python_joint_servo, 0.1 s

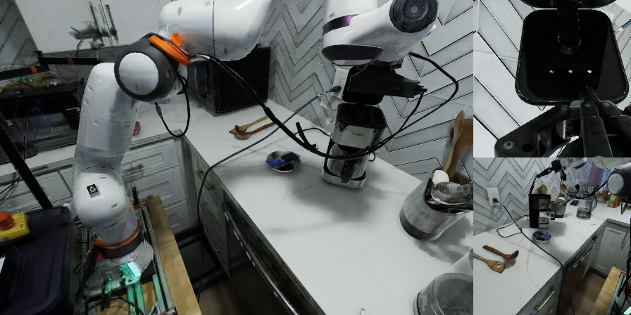R joints 4 24 -35 -71 75 109 -82, 787 -104 389, 66 58 -48, -65 76 1, 0. Camera 121 -558 579, 36 73 -58, 89 -45 -2
arm.servo_j([0.076, 0.413, -0.604, -1.247, 1.306, 1.910, -1.438])
arm.gripper.move(0.000)

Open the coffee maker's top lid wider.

arm.servo_j([0.048, 0.509, -0.600, -1.108, 1.309, 1.899, -1.375])
